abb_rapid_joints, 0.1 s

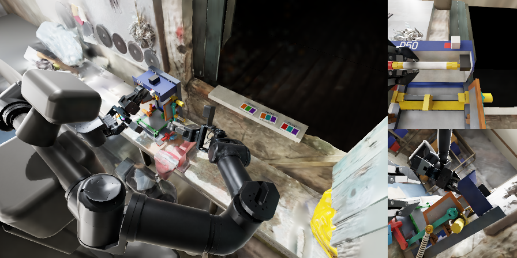R joints 113 -125 -92 -102 -91 18 46, 384 -26 163, -16 98 -12, 80 5 -60, 28. L joints -17 52 -75 -135 -63 74 26, 414 168 236, 89 -9 45, 46 0 -89, 13. Camera 12 -461 824, 48 41 -77, 65 -76 0
T_ROB_R: MoveAbsJ [113.5,-124.8,-92.1,-102.4,-91.3,17.5,46.4], vmax, fine, tool0;
T_ROB_R: g_MoveTo 27.9;
T_ROB_L: MoveAbsJ [-17.4,51.6,-74.7,-134.9,-63.5,73.5,25.9], vmax, fine, tool0;
T_ROB_L: g_MoveTo 13.5;

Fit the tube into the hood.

T_ROB_R: g_MoveTo 28.7;
T_ROB_L: MoveAbsJ [-16.4,51.0,-73.6,-134.4,-64.7,72.3,25.0], vmax, fine, tool0;
T_ROB_L: g_MoveTo 0.0;
